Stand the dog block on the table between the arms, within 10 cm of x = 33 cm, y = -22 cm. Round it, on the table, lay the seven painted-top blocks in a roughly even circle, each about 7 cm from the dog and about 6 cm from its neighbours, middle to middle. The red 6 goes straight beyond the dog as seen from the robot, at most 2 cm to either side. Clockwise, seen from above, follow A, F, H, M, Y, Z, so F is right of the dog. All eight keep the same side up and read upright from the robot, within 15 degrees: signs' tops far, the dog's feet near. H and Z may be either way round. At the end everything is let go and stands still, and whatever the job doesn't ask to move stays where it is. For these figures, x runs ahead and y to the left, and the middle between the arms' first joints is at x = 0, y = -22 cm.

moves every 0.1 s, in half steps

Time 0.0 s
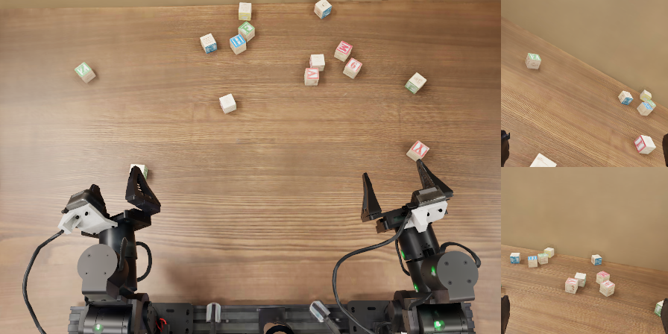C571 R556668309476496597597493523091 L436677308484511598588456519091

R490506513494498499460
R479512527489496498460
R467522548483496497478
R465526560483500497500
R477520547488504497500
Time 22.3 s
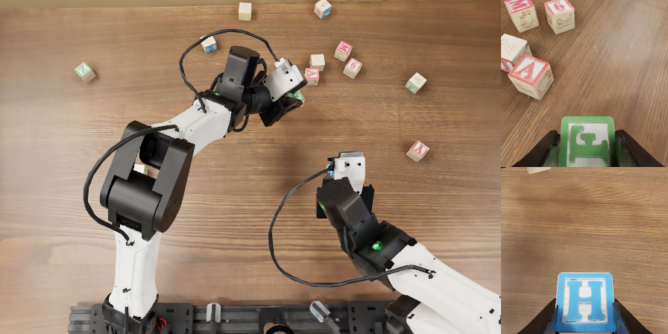C571 R539702317498563577600499504029 L522707361577556531539497408030

L539456430507520495490
L546456425510524494490
L546458422510526494490
L532460445510520494490
L530466448509522493490
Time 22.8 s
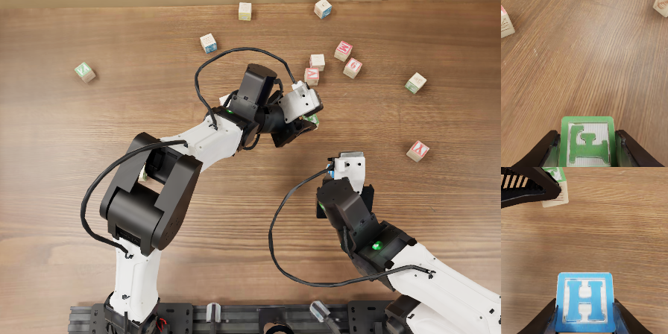C571 R539702317498563577600499504029 L530706348579557522529497404030

L529470450509524493490
L530478446509528493490
L530482446509530493490
L522488455507532495490
L517498463506532494490
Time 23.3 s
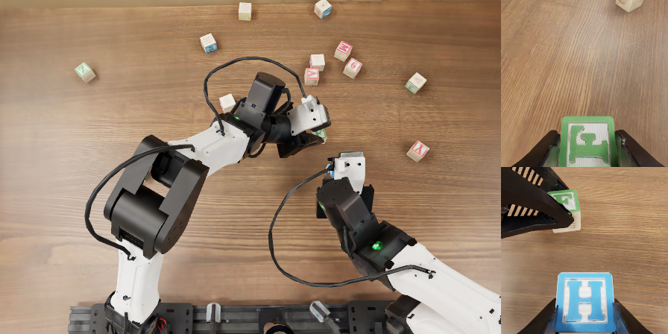C571 R539702317498563577600499504029 L533708340582557512516497401030

L513504473506528494490
L515510483506524494490
L512514491503518495490
L511512497503514495490
L512506500506510494490
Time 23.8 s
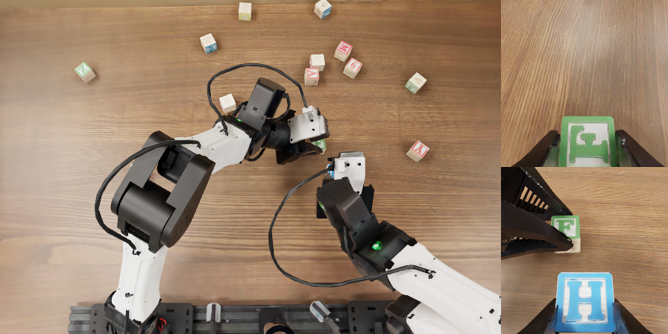C571 R539702317498563577600499504029 L534713337582557504507497400030

L511502502506508494490
L510500503506508494490
L509504501503506495490
L509508501503506495490
L507508500503506495490
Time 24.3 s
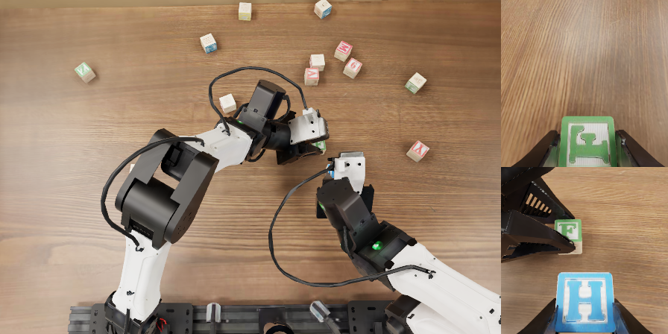C571 R539702317498563577600499504029 L534716337582556504506499400030

L505504499503506495490
L506500497500506496490
L506498494500506496490
L506498494500506496490
L505498496500506496490
L505498496500506496490
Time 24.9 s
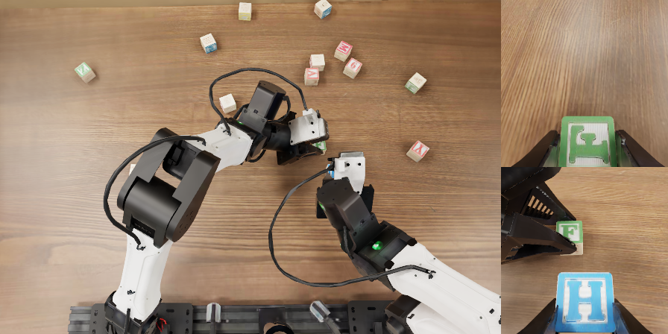C571 R539702317498563577600499504029 L535716337583556504506499400030

L505498496502506497490
L504498498
hold
hold
hold
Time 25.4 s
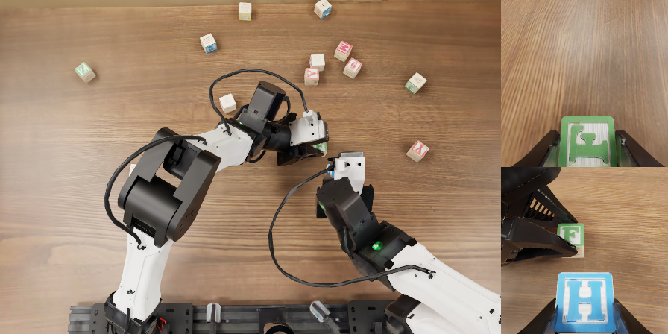C571 R539702317498563577600499504029 L535716336584555502503499400030

L501498503
L501498503
L501498503
L501498503
L501498503
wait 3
L501498503500500500530
L501498503500500500530
L500500500500500500524
hold
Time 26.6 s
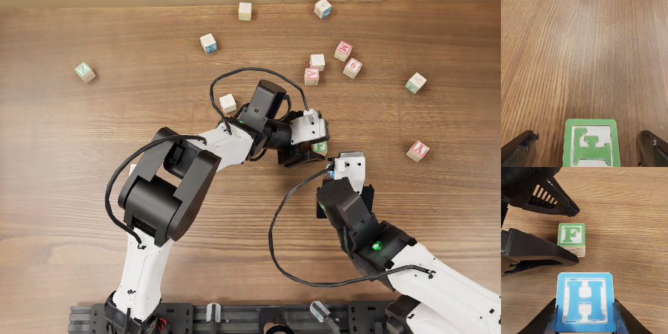C571 R539702317498563577600499504029 L535716337584554502503500400058

L499502497
hold
L500484500501500498500
R501500498 L501466503504500498500
L502442504506498497500
L506418510513496494500
L490400522514482496500
R500502496 L473398530512468500500
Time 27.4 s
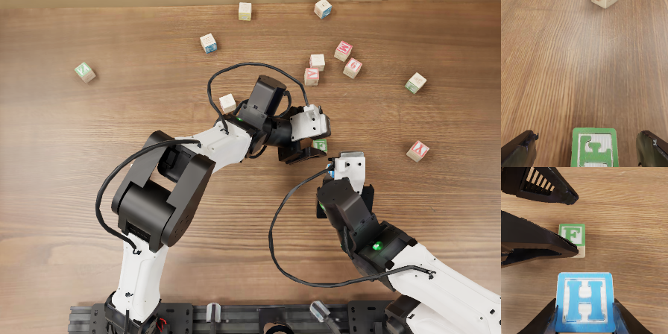C571 R539701317498563577600499504029 L535708338584553507506503400058

L445424530504456505500
L424458527498452508500
L406484533494452510500
L398490540497454510500
R501500498 L402486537498458508500
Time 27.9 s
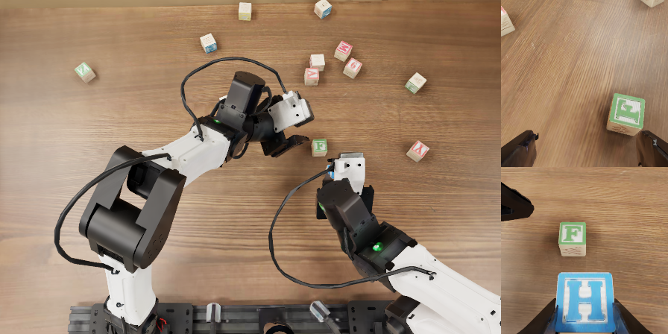C571 R538702317497563577600499504029 L522703344577558526530503405058

L405484532499462506500
R501498498 L405484532500464504500
L403486531500464504500
L429486519500474504500
L430484517500474504500
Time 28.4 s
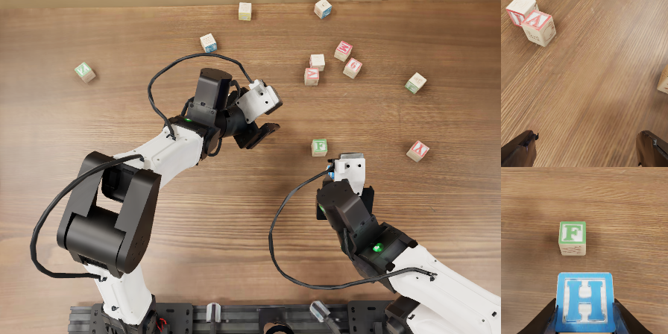C571 R538701316498563577600499504029 L506703350569561539547504412058

L423486517500472504500
L405490523497466505500
L426490515497474505500
L427490513495474504500
R498500499 L422490515498472503500
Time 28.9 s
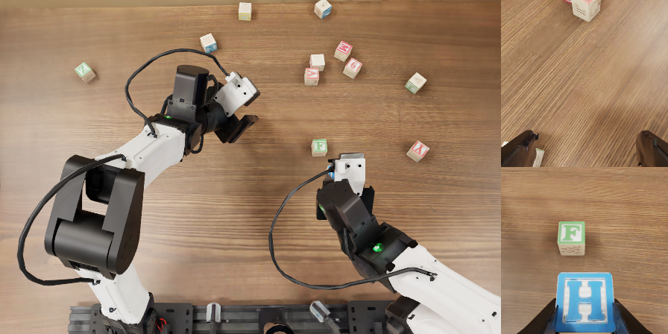C571 R539702316498563577600499504029 L493703355561564547559503419058

L405488521498466503500
L426488512498474503500
R501498498 L428488511498474503500
L423488513496472502500
L407486520495468504500
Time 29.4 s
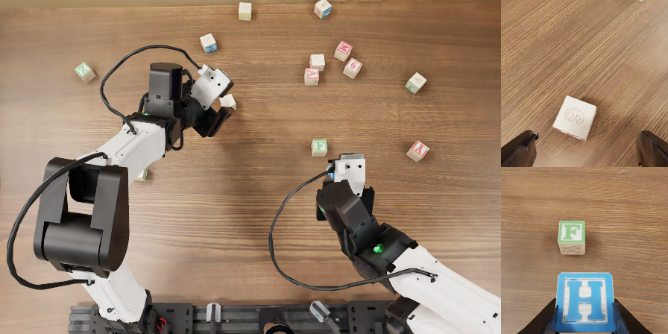C571 R539701316498563577600499504029 L479705359552567553570502429058

L426484515498474503500
L430478521502474504500
L424474527502472504500
L408474534500466504500
L427472529502472504500
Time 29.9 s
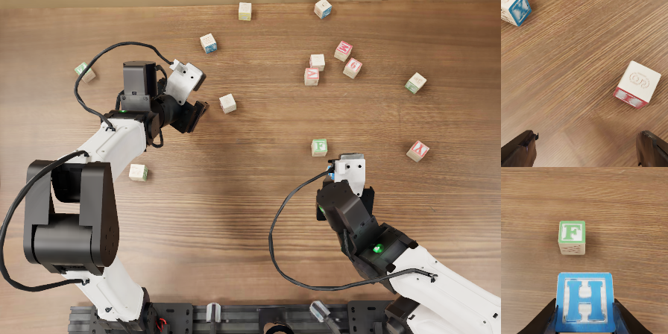C571 R538701316498563577600499504029 L465705363542570558580502440059

R498500499 L429476530502474504500
L423484529499472502500
R500500500 L405484535498466503500
L427492526498472503500
R501500498 L429500523496474502500
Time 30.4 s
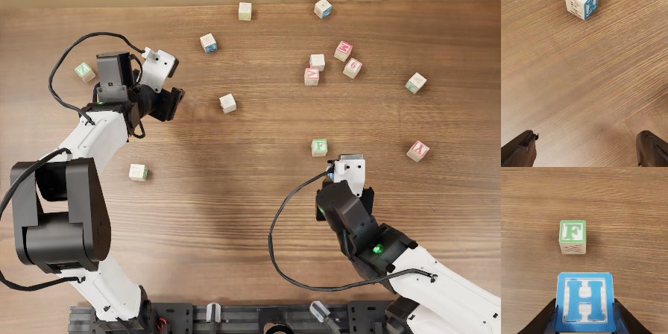C571 R538701316498563577600499504029 L452703368532571563588503453059

L423502524495472501500
L406500530494466503500
L426496524496472502500
R490502506 L426494524496470502500
R480502514 L420496525495468501500
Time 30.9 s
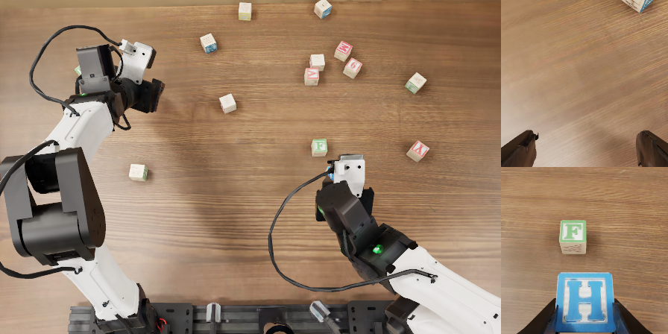C571 R538702316498564577600499504029 L439704372522573564594502466059

R475502518 L416498525494466503500
R463496532 L409498525492460502500
R449486547507500504490 L409498525492456502500
R445488551507500504490 L409498525492450502500
R449496547505502503490 L411498522490448501500
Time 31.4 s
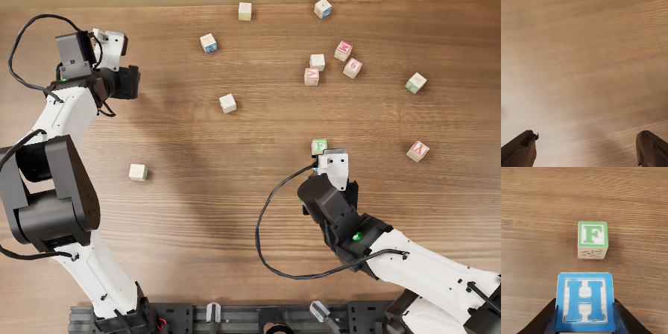C571 R532706320499565576600497504029 L424704378507577563599501487059

R456502539504502505490 L420498518490446501500
R464506534504502505490 L425496517492444502500
R470510527504502505490 L430496512493444500500
R475512523504500505490 L434496510493444500500
R480510518 L439496509491442499500
